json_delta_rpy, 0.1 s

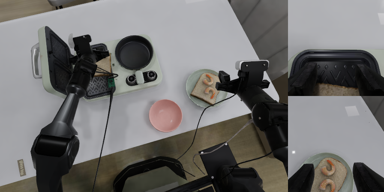R 322 -361 197, 76 -16 -63, -20 -98 0, 49. L 609 102 78, 73 -3 -68, -4 -100 -1, 49. Camera 146 -15 763, 30 -7 -95, -25 -97 -1

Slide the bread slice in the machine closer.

{"right": {"grip": 0.60}, "left": {"position": {"x": -9.8, "y": 0.0, "z": -0.6}, "grip": 0.59}}
